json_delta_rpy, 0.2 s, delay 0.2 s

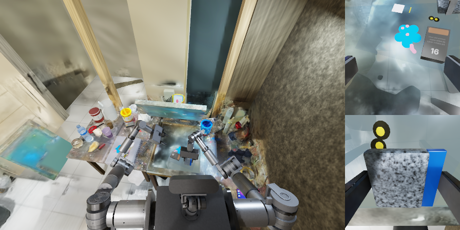R 434 -56 41, -12 3 -99, -22 -98 0, 59. L 582 134 148, -5 -68 -73, -99 14 -6, 78. Camera -93 53 1243, 66 2 -75, -1 -100 -3

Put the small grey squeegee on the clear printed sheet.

{"right": {"position": {"x": -0.3, "y": 0.4, "z": -3.9}, "grip": 0.66}, "left": {"grip": 0.98}}
